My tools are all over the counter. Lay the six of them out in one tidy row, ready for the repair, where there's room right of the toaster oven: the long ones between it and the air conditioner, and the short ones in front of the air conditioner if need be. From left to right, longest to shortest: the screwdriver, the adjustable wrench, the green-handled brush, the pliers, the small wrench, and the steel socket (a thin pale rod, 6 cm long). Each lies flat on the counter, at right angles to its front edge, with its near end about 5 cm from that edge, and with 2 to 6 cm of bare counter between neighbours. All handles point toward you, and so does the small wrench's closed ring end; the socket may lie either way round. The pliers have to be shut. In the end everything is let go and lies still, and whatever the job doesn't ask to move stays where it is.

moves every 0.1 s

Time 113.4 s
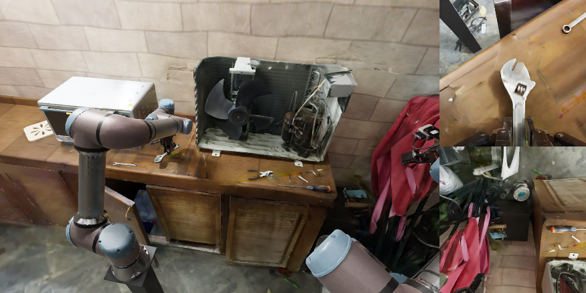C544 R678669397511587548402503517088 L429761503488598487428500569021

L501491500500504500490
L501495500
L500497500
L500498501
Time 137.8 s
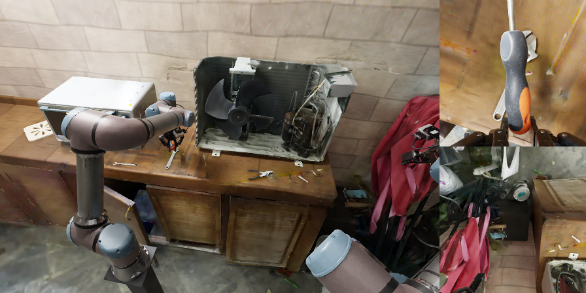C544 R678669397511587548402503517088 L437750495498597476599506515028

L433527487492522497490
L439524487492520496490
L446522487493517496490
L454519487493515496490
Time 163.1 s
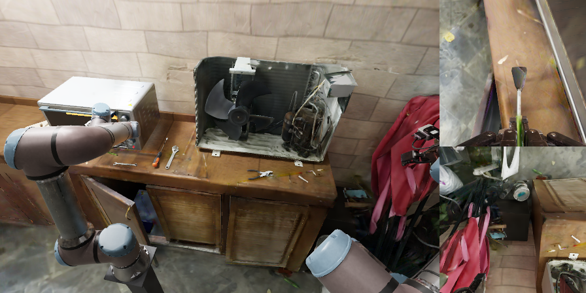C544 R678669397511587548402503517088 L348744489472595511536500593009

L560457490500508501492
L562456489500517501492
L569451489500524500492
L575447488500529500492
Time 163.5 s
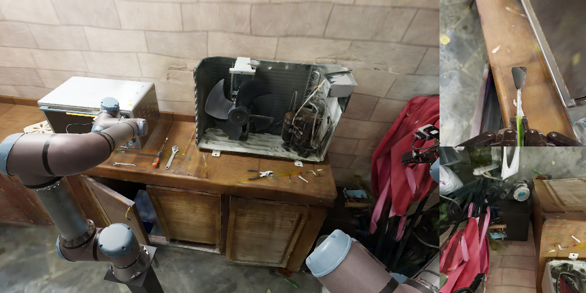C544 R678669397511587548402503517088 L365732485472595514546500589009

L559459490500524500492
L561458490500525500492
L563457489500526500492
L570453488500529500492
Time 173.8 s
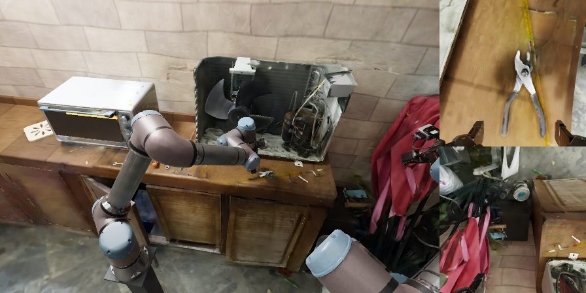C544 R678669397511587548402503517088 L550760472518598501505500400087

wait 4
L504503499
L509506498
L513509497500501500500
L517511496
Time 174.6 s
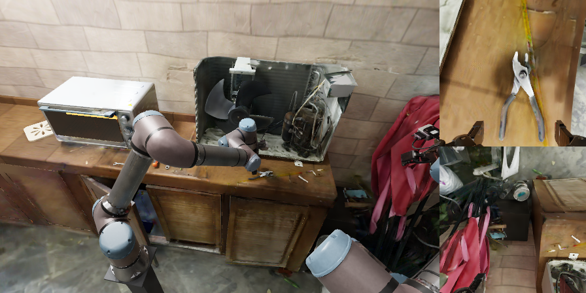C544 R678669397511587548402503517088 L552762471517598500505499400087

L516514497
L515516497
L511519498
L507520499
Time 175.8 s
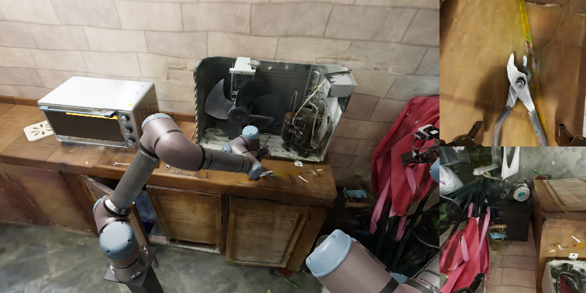C544 R678669397511587548402503517088 L556771470518598500504499400087

L500499501501500500469
L500498501500500500470
L500497501500500500474
L500497501500500500480
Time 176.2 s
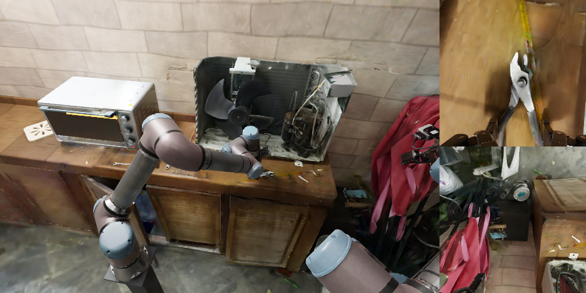C544 R678669397511587548402503517088 L556772470517598501504500400057

L500497501500500500460
L501497501500500500460
L500499500500500500460
L500499500500500500460
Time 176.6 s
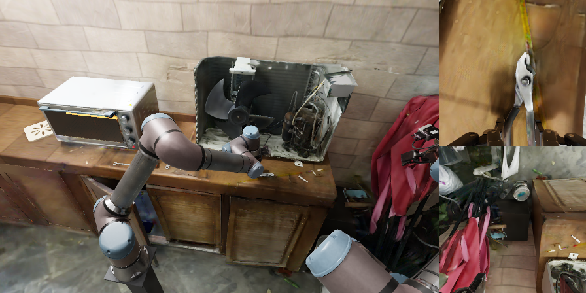C544 R678669397511587548402503517088 L556771470517598501504500400040

L500498500500500500461
L500498500500500500461
L500498500500500500461
L500498500
L500498500
hold
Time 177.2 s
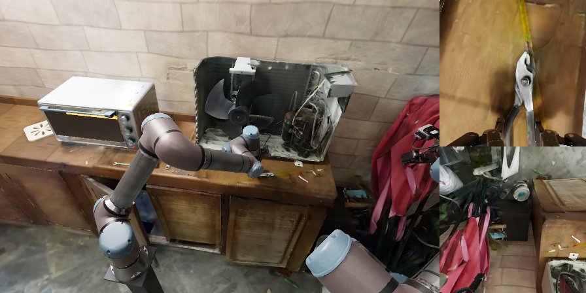C544 R678669397511587548402503517088 L556771470517599501504500400040

hold
L500491500
L500483500
L487467497500492500490
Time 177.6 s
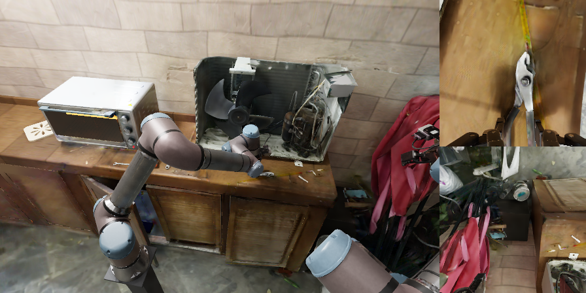C544 R678669397511587548402503517088 L556769470517598501504500400040

L475453494500484500490
L457445490500476500490
L444442487500471500490
L434442485500468500490
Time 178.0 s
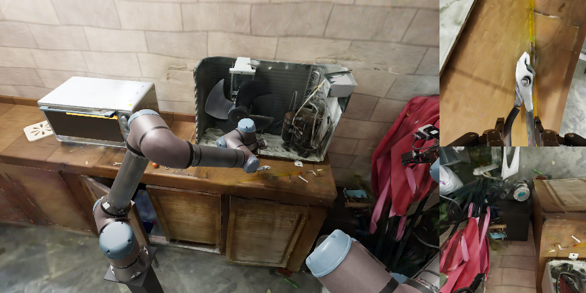C544 R678669397511587548402503517088 L548756468517598504521500402040

L428443483500467500490
L443458487500474500490
L446463488500474500490
L450467489500473500490
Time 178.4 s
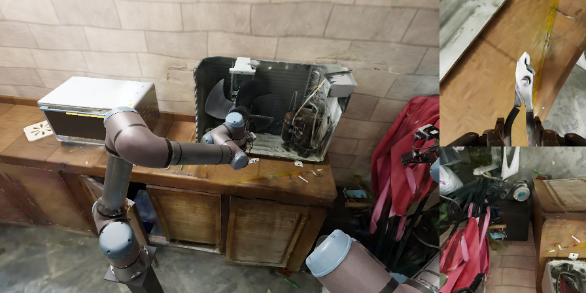C544 R678669397511587548402503517088 L534745466516598507541500409040

L462476492500479500490
L473483494500485500490
L484491497500491500490
L491496498500495500490
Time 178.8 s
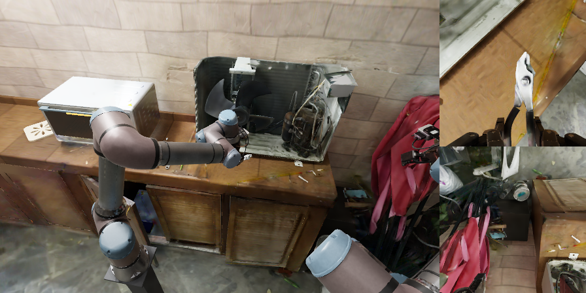C544 R678669397511587548402503517088 L526739464515598510556500417040

L495499500
L497501500
L498501500
hold
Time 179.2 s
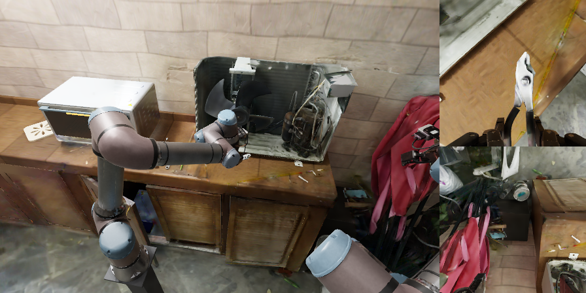C544 R678669397511587548402503517088 L525739464515598510558500418040

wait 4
L489506508500496500490
L458522526499482501490
L415542547499464501490
L370561561499446501490
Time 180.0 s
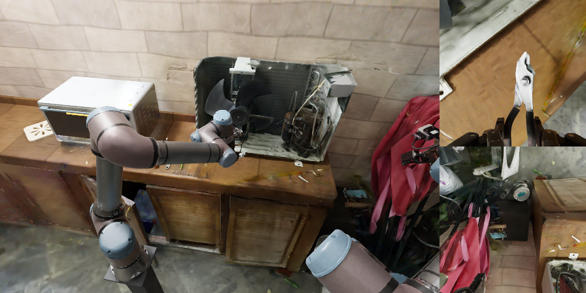C544 R678669397511587548402503517088 L516743470513598512568500427040

L386553551499453501490
L414539535500465500490
L401542530500461500490
L392544525500458500490
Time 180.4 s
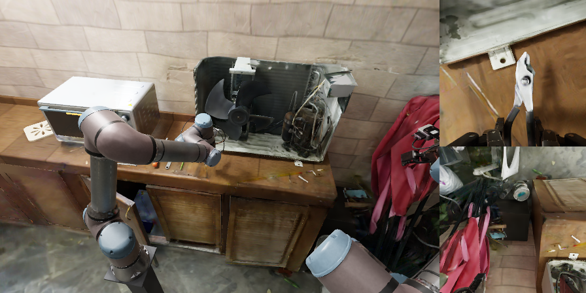C544 R678669397511587548402503517088 L491754482508599515590500456040

L408537519500464500490
L419532514500469500490
L447521507500479500490
L467513504500487500490
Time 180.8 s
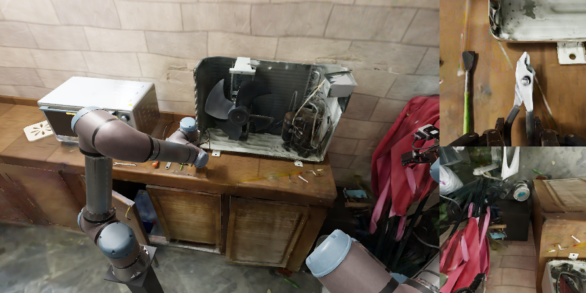C544 R678669397511587548402503517088 L471762487503598517598500482040

L482507502500493500490
L491504501500497500490
L496503500
L498502500
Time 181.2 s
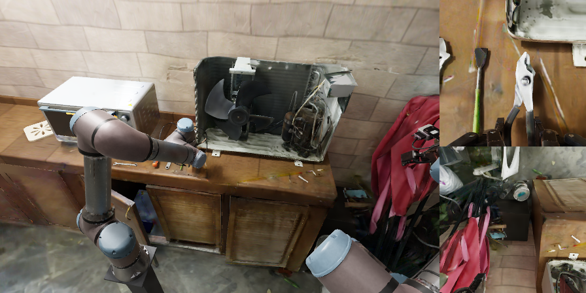C544 R678669397511587548402503517088 L468763487503598517599500486039

hold
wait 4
L500505499500499500490
L500511498500498500490
L500515498
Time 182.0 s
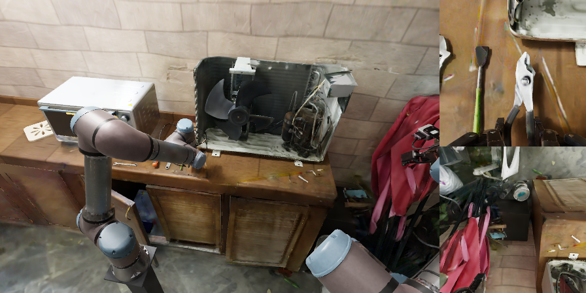C544 R678669397511587548402503517088 L467765487502598517599500487039

L501518498
L501517498
L501515499
L501512499
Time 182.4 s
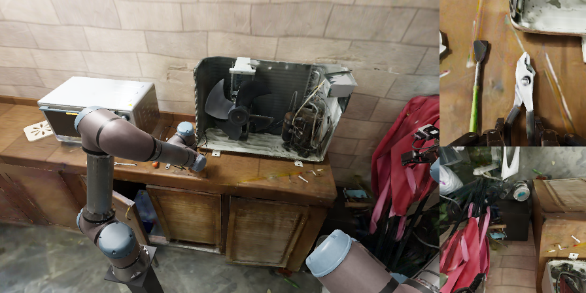C544 R678669397511587548402503517088 L467769487502598517599500488039

L501510499
L501507499500499500514
L501504500500499500514
L501502500500500500514
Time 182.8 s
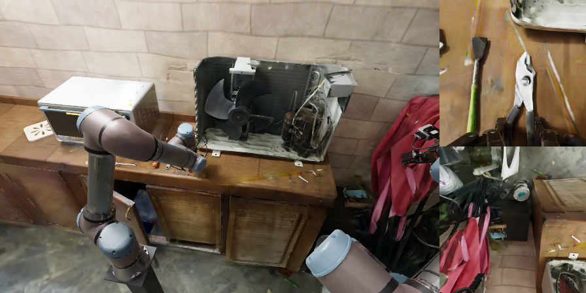C544 R678669397511587548402503517088 L467771487502598517599500488042

L501501500500500500514
L501500500500500500510
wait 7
L499493500
L499486500
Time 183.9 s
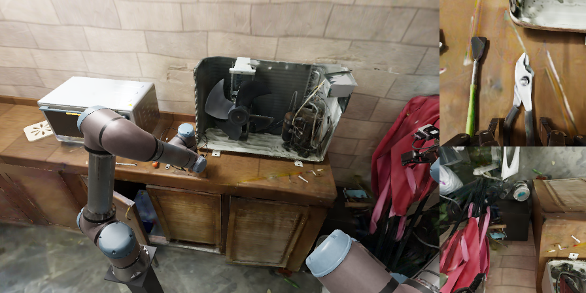C544 R678669397511587548402503517088 L467770487502599517599500488053

L493471492
L486457485
L476449473
L468445463
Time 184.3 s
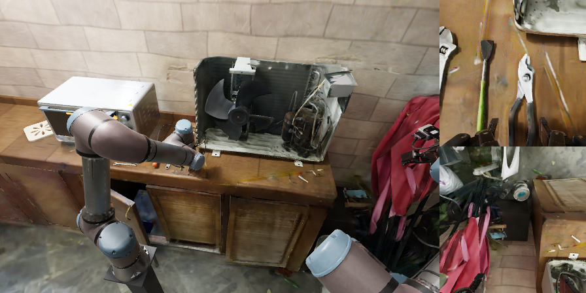C544 R678669397511587548402503517088 L465762484502598517599500488053

L461445455
L458446451
L455448448
L454449446
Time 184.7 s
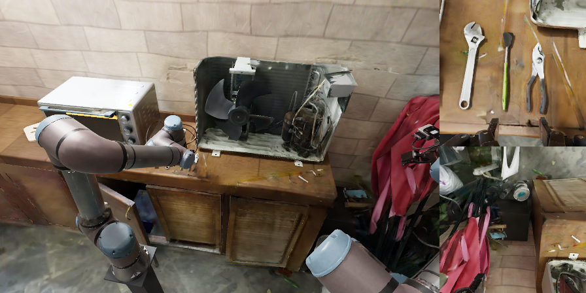C544 R678669397511587548402503517088 L456750475502598517599500488053

L457454450
L460459453
L471471466
L480481477
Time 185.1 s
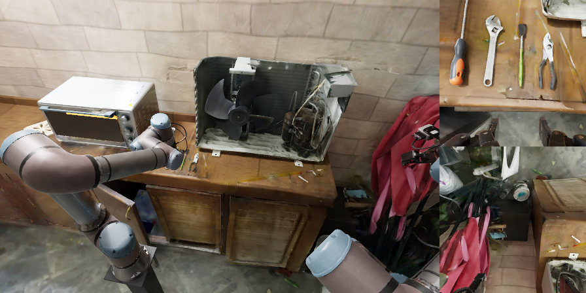C544 R678669397511587548402503517088 L445738463502598517599500488053

L489490487
L494495493
L497498497
L498499498
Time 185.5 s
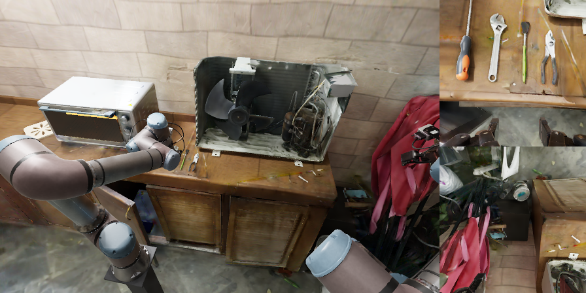C544 R678669397511587548402503517088 L443736460502598517599500488053

hold
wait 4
L499501502500499500500
L495503505500495501500
L489506510500489502500
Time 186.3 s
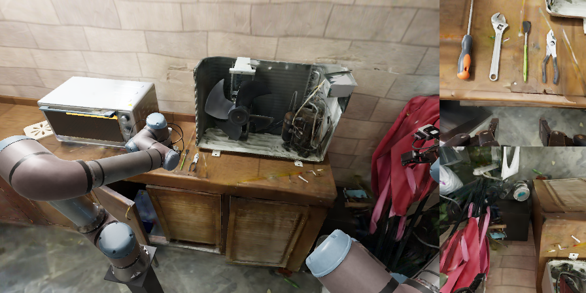C544 R678669397511587548402503517088 L442737460502599517599500490053

L481509515500482503500
L473512521501475505500
L465516526502468506500
L457519530502462507500
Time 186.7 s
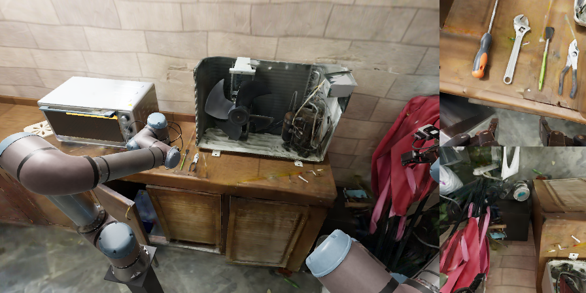C544 R678669397511587548402503517088 L437739465495598517600504509053

L450522533503457508500
L444524535505453509500
L438526535506451510500
L434527534508449511500
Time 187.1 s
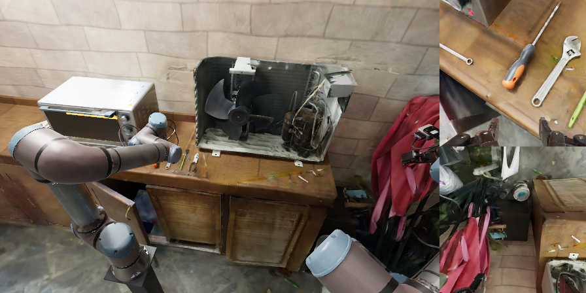C544 R678669397511587548402503517088 L424745473482597516589509545053

L431528532509448512500
L429528530510448512500
L429527527511450512500
L430526524512452512500
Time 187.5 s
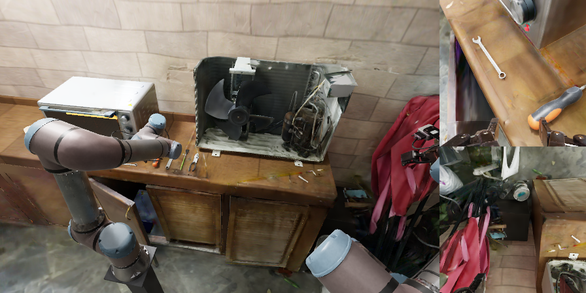C544 R678669397511587548402503517088 L410751481468594513565512575053

L433525521513455512500
L438524517513459512500
L444521514512464511500
L452518511511470510500
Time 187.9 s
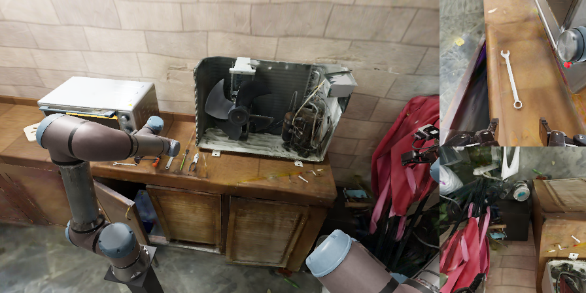C544 R678669397511587548402503517088 L392757486454588508528506596053

L461515509509476508500
L472511506507483506500
L482507504504489504500
L490504503503494502500
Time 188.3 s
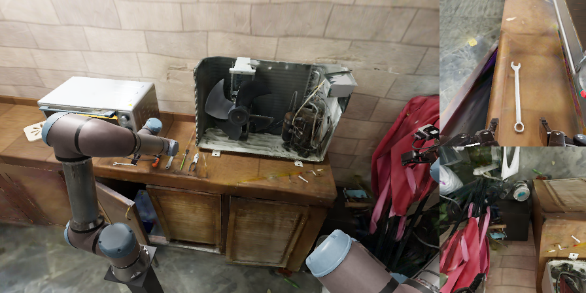C544 R678669397511587548402503517088 L385760488448585506513501599053

L495502502501497501500
L497501502
L499500502
hold
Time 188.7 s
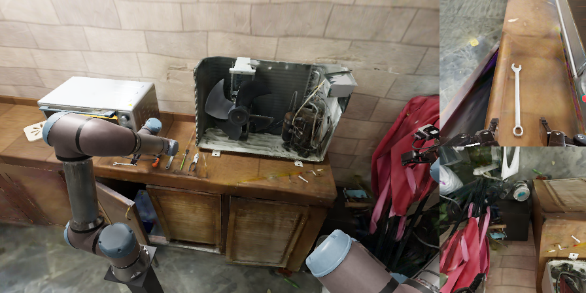C544 R678669397511587548402503517088 L384761488448585505510500599053

hold
hold
hold
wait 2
L495503500500500500476
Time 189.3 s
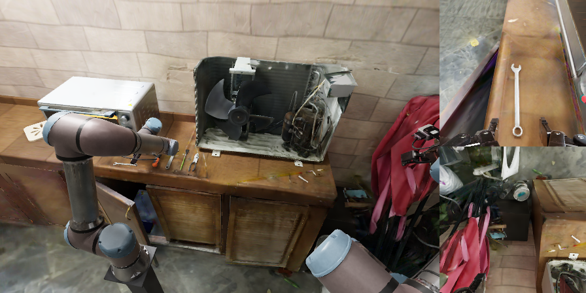C544 R678669397511587548402503517088 L384761489447585505510500599053

L490505500500500500476
L486508501500500500476
L482510500
L482512500500500500490
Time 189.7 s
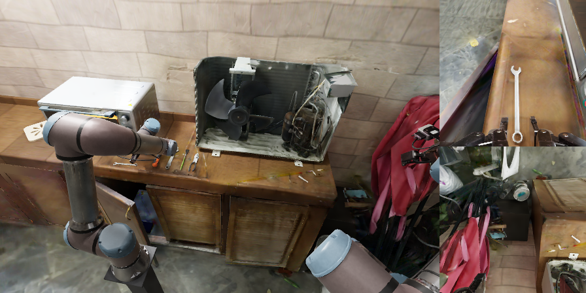C544 R678669397511587548402503517088 L382762489447585505510500599029

L482514500
L484516500
L487517500
L491517500
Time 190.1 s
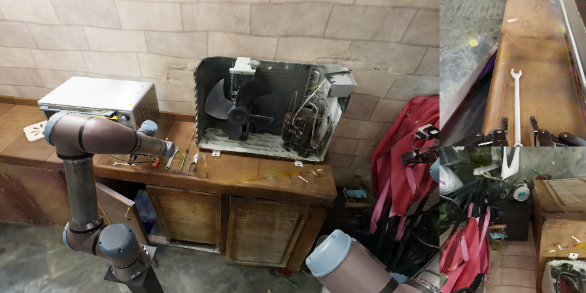C544 R678669397511587548402503517088 L377766489448585505510500599029

L494516500
L497514500
L498512500
L499508500
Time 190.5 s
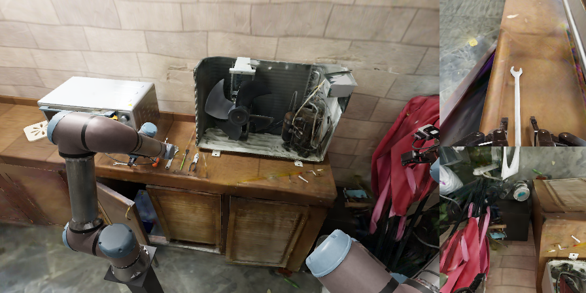C544 R678669397511587548402503517088 L376769489448585505510500599029

L499505499
L499503499500500500471
L499502499500500500471
L499501499500500500471
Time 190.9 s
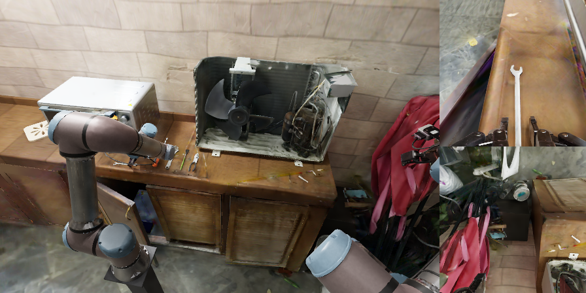C544 R678669397511587548402503517088 L376770489448585505510500599029

hold
L500500500500499500486
L500500500500499500491
L500500500500499500491
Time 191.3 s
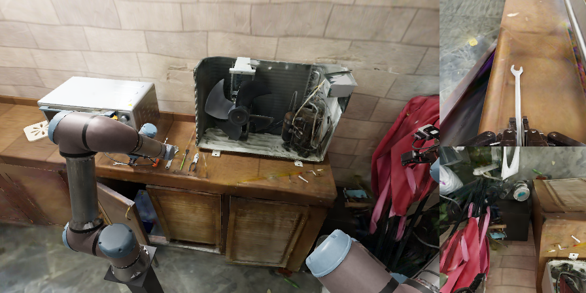C544 R678669397511587548402503517088 L376770489447585505510500599010

L500500500500500500491
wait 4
L501492500
L501483500
L512467499500508500491
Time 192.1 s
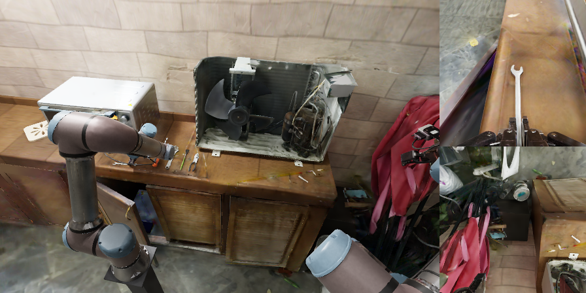C544 R678669397511587548402503517088 L376770489447585505510501599010

L524451499501516500491
L541443498501524500491
L553440495500529500491
L563441494500532500491
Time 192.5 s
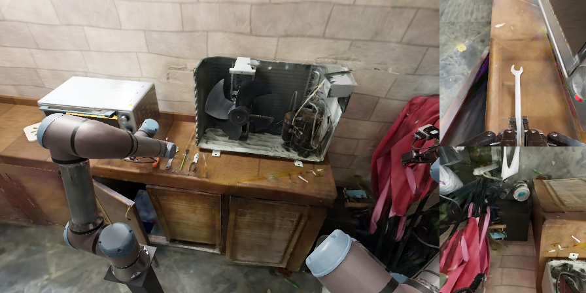C544 R678669397511587548402503517088 L384757488449585514527500596009

L569442493500533500491
L567447493500534500491
L564452493500534500491
L547465495500526500491
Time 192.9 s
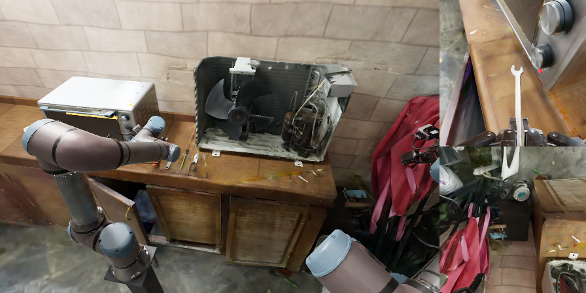C544 R678669397511587548402503517088 L400744486455585527552501585009

L532477497501518500491
L518487498501510500491
L510493499501505500491
L505496500
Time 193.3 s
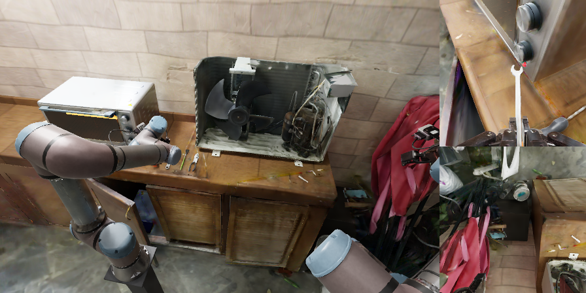C544 R678669397511587548402503517088 L405740485458585532562500579009

L503497500
L502498501
hold
hold
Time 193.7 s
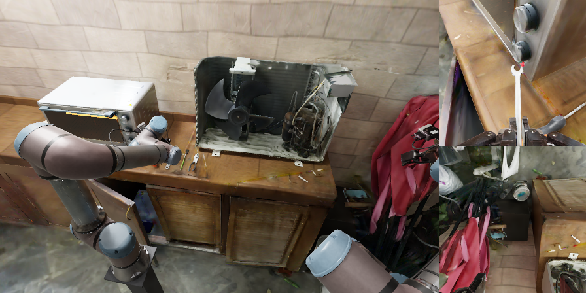C544 R678669397511587548402503517088 L406739485458585533562500578009

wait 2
L505502502500502500491
L522508507499509499491
L547517513498518499491
L577528517497530498491
L605537518497540498491
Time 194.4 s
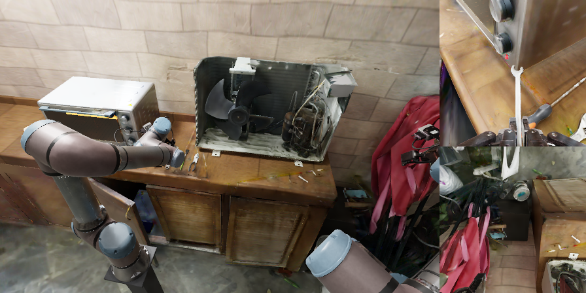C544 R678669397511587548402503517088 L416742488464585537572500569009

L628543515498549498491
L605535510498540499491
L614536503499544500491
L618536494500546500491
